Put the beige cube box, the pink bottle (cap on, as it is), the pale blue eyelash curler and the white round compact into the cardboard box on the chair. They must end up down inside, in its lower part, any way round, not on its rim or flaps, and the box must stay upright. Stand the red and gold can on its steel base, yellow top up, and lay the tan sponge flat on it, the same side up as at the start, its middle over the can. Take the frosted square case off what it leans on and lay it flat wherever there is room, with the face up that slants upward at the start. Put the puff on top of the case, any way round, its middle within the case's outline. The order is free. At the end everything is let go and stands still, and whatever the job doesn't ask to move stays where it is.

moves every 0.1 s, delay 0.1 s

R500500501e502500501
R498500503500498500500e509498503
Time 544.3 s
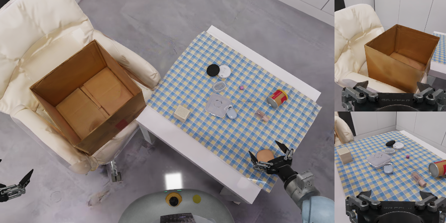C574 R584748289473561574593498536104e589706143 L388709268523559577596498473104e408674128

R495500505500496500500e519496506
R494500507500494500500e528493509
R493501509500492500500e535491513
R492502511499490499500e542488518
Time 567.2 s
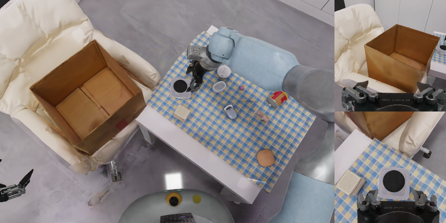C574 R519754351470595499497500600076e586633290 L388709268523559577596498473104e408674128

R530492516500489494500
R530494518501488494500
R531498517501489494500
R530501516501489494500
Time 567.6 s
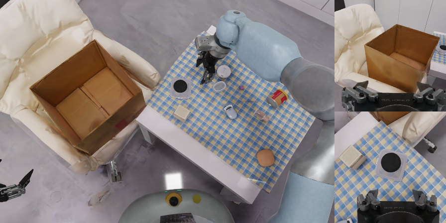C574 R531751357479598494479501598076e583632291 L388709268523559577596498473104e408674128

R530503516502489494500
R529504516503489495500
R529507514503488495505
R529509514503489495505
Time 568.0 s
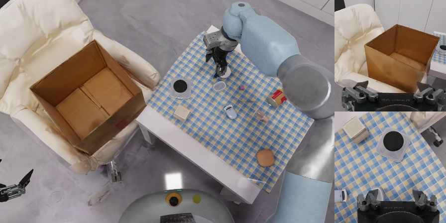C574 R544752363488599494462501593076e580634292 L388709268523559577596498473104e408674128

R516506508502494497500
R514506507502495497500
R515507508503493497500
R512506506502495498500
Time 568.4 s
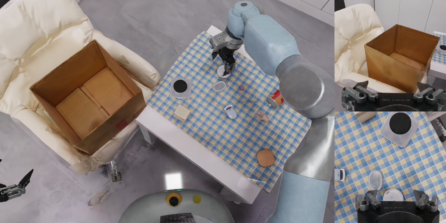C574 R551754367494600496452500588080e579636293 L388709268523559577596498473104e408674128

R507505504501497498500
R507505504502497498500
R507506504502496499500e504505500
R507505502501496499500e504506500
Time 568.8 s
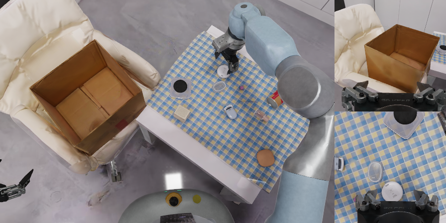C574 R555757369497600499447499585080e579638293 L388709268523559577596498473104e408674128

R503503501
R501503502500499500500
R503504503501498499500
R504504503
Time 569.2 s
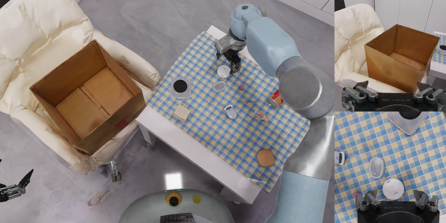C574 R558758369498600499444499583080e580639293 L388709268523559577596498473104e408674128

R502504501500498499500
R503505501500498499500
R503505502501498499500
R503503502
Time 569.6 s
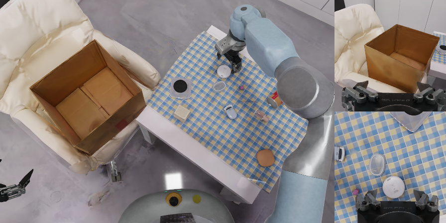C574 R559760370500600500442500581080e579640294 L388709268523559577596498473104e408674128

hold
hold
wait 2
R500504499
R501507498
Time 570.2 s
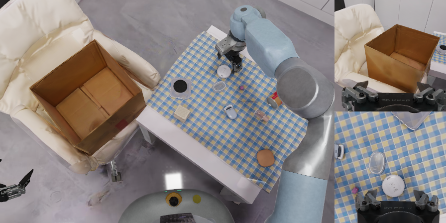C574 R559760370500600501441499581080e579640294 L388709268523559577596498473104e408674128

R501515498
R502520498
R501521499
R500519500
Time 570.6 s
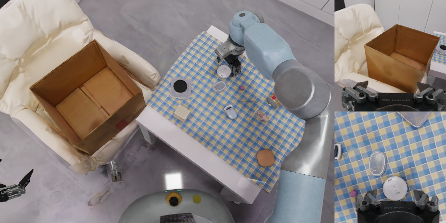C574 R560766369500600500441499581080e579644294 L388709268523559577596498473104e408674128

R499512501
R500507501
R500502502
R500502501
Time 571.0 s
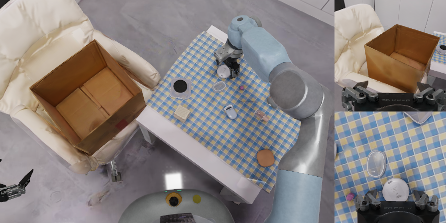C574 R560771369500600500441500581080e578647295 L388709268523559577596498473104e408674128

R499501501500499500460
R499500501500500500460
R499499501500500500460
R500500500500500500460
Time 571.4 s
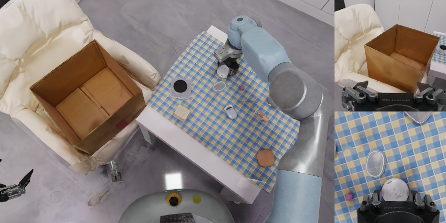C574 R560771370500600501441499580057e578647295 L388709268523559577596498473104e408674128

R500500500500500500460
R500500500500500500460
R500495500
R500491500
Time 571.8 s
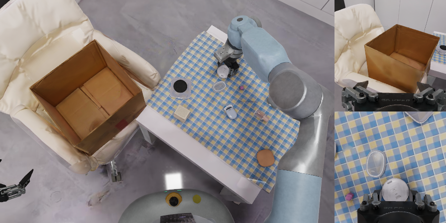C574 R560771370500600500441500580057e578647295 L388709268523559577596498473104e408674128

R500479501
R500471501e509484496
R499467502e510482495
R497467501
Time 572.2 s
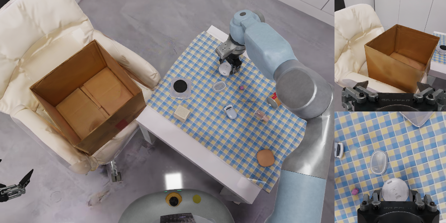C574 R560763369500600500440500580057e580642294 L388709268523559577596498473104e408674128

R497480501
R497493501
hold
hold
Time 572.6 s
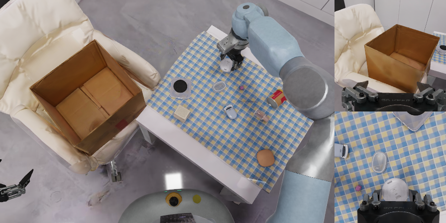C574 R560756370500600501440500580057e582638293 L388709268523559577596498473104e408674128

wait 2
R496499496
R494500491
R488500483
R485500476
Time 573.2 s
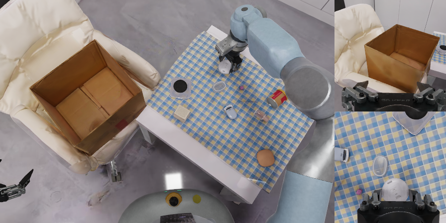C574 R558757367500600501441499581057e583636292 L388709268523559577596498473104e408674128

R482501471
R482502470
R483503470
R483504471
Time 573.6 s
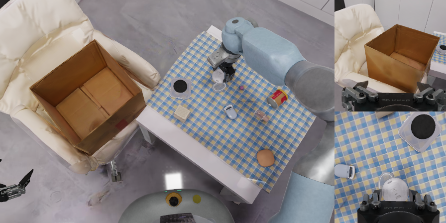C574 R551757356500600501441499581057e585630290 L388709268523559577596498473104e408674128

R483506471
R483506471
R483508472
R482509473
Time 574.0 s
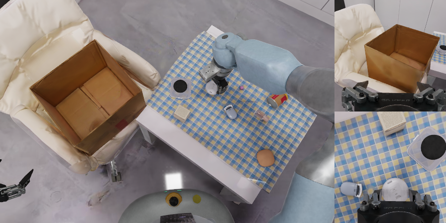C574 R544760345500600501441499581057e585627288 L388709268523559577596498473104e408674128

R488506483
R490506486
R491508488
R492507488
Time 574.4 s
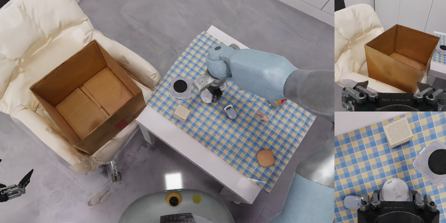C574 R540763338500600501441499581057e585626288 L388709268523559577596498473104e408674128

R494506492
R495506495
R495508495
R496508495
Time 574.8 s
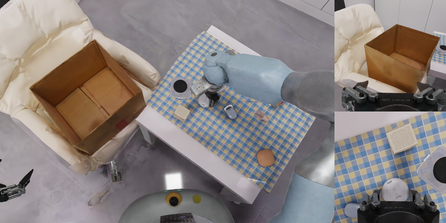C574 R538766335500600500441500581057e584627289 L388709268523559577596498473104e408674128

R497508497
R498507499
R499506501
R500505502
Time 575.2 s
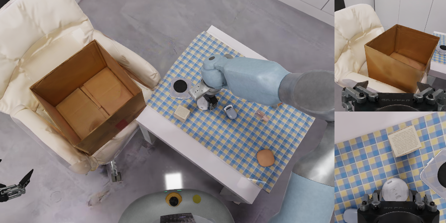C574 R537769334500600500441500580057e584629290 L388709268523559577596498473104e408674128

R500505502
R500506502
R500504502
R501502502500500500523
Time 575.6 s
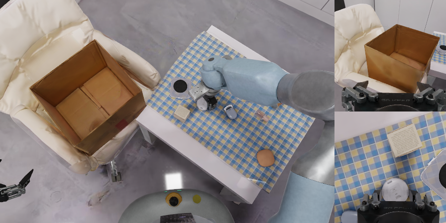C574 R537771334500600500441500581057e583630290 L388709268523559577596498473104e408674128

R501500502501500500523
R500500501501500499519
R501500501500500499506
hold
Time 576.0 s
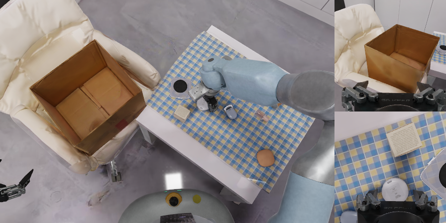C574 R537771334500600500441500581078e583630290 L388709268523559577596498473104e408674128

hold
hold
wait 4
R500491500
R500482500
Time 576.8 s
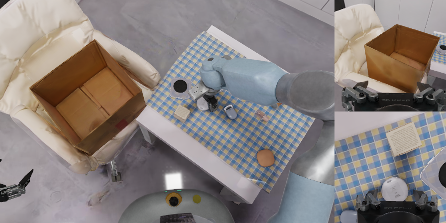C574 R537771334500600500441500581078e583630290 L388709268523559577596498473104e408674128

R509478499500507500500
R517479496500514500500
R524482495501517499496
R525485493500517499500
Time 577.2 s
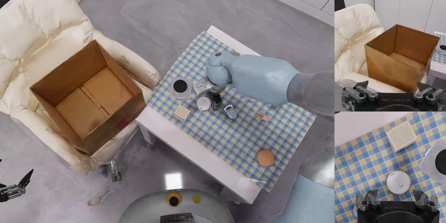C574 R542763333501600500452500588078e588625287 L388709268523559577596498473104e408674128

R526488493500517499492
R527489494500518499494
R527490494500518499491
R528490495501517498494
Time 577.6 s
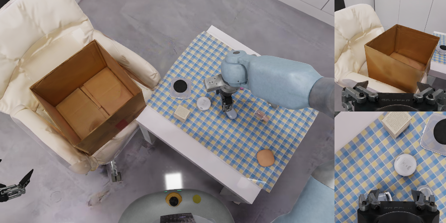C574 R553758331503600499477501597070e597622281 L388709268523559577596498473104e408674128

R527491494501517498492e512488487
R527492493500518499494e509487487
R530493494500518498491
R531495495500518498494
